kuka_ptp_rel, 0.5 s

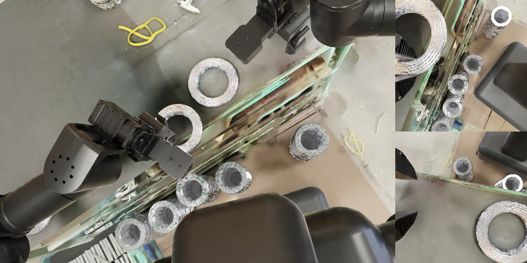R joints -111 -53 104 -120 -12 38 84, 423 -181 94, 0 0 -100, 89 45 0, 43. L joints -69 57 -70 -141 -12 27 -100, 298 139 47, -6 -2 -100, -60 80 2, 24. Camera 147 -58 853, 19 14 -97, -30 -94 -19

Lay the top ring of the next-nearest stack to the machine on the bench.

R: GRIP(44.2)
L: PTP_REL {A1 -4.67, A2 0.82, A3 -5.06, A4 4.76, A5 -0.60, A6 -0.23, A7 3.09}
L: GRIP(0.0)
